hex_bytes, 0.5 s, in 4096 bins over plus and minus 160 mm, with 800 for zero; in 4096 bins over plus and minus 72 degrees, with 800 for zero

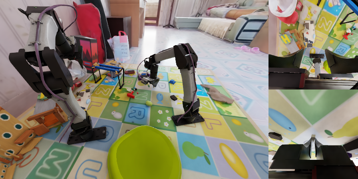R 185 519 692, -1 99 -13, -62 9 78, 9. L -351 251 517, -9 89 44, 98 1 20, 87. Camera 550, 0 63 78, 100 0 0

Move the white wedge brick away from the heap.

7F67FC8E28087FE803F5B800800800800800800000
